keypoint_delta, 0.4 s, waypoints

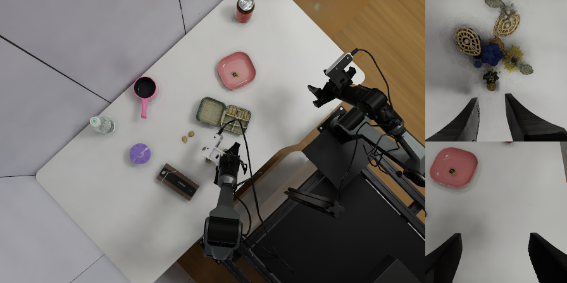R 348 1205 271, -43 78 45, 73 1 68, 68. L 55 1400 6, 0 100 0, 48 0 88, 28. Camera 1436, 0 100 6, 100 0 0

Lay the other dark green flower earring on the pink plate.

R500500500497500497503500503 L514514484465491537442491542
